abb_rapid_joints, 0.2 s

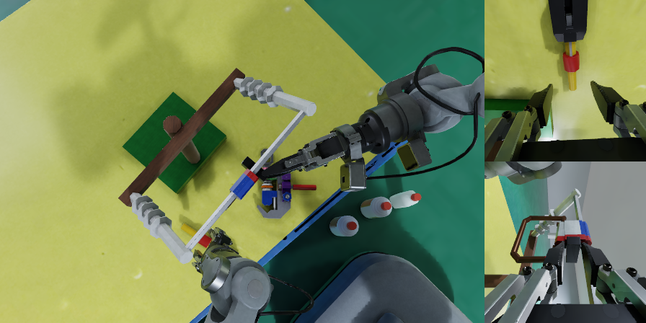R joints -115 -50 49 106 -4 18 56, 503 4 417, 35 93 8, -7 -6 100, 25. L joints -19 -46 73 -105 38 -4 68, 509 175 83, 39 8 -92, -25 97 -3, 47. Camera 463 91 957, 14 -13 -98, -67 -74 0
T_ROB_R: MoveAbsJ [-115.2,-50.4,49.1,106.1,-3.7,18.2,56.1], vmax, fine, tool0;
T_ROB_R: g_MoveTo 24.9;
T_ROB_L: MoveAbsJ [-18.6,-45.6,73.3,-104.9,37.5,-4.0,67.7], vmax, fine, tool0;
T_ROB_L: g_MoveTo 47.4;

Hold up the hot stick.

T_ROB_R: g_MoveTo 25.0;
T_ROB_L: MoveAbsJ [-18.0,-46.2,74.3,-105.4,40.8,-1.5,67.7], vmax, fine, tool0;
T_ROB_L: g_MoveTo 45.9;
